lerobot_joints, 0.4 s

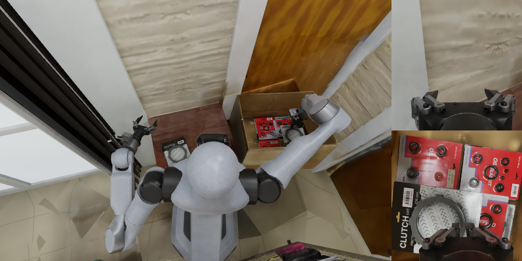R joints -119 -48 26 71 39 22 -42, 461 -555 -44, 3 -3 -100, 98 21 2, 12. L joints 100 -62 -72 -135 -42 35 21, 415 324 155, 92 -27 -29, -27 -96 3, 90. Camera -176 34 1165, 45 2 -89, 2 -100 -2
{"right_j1.pos": -119.0, "right_j2.pos": -48.0, "right_j3.pos": 26.4, "right_j4.pos": 71.0, "right_j5.pos": 39.0, "right_j6.pos": 21.7, "right_j7.pos": -42.1, "right_grip.pos": 14, "left_j1.pos": 100.0, "left_j2.pos": -61.6, "left_j3.pos": -72.2, "left_j4.pos": -135.2, "left_j5.pos": -41.6, "left_j6.pos": 35.1, "left_j7.pos": 21.2, "left_grip.pos": 100}

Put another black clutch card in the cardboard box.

{"right_j1.pos": -126.6, "right_j2.pos": -45.8, "right_j3.pos": 27.0, "right_j4.pos": 69.5, "right_j5.pos": 36.2, "right_j6.pos": 21.3, "right_j7.pos": -35.3, "right_grip.pos": 0, "left_j1.pos": 100.0, "left_j2.pos": -61.6, "left_j3.pos": -72.2, "left_j4.pos": -135.2, "left_j5.pos": -41.6, "left_j6.pos": 35.1, "left_j7.pos": 21.2, "left_grip.pos": 100}
